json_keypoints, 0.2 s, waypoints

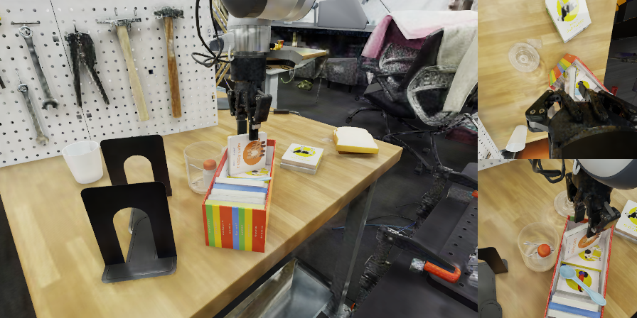R 540 118 122, -13 13 -98, -97 18 15, 42. Camera 120 523 382, 65 -58 -49, -67 -74 -1
{"arm": {"points": [556.0, 102.8, 239.6, 570.5, 112.4, 116.9, 509.9, 123.4, 126.4]}}

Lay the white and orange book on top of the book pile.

{"arm": {"points": [551.9, 103.3, 230.5, 567.8, 115.0, 108.2, 507.4, 125.3, 117.0]}}
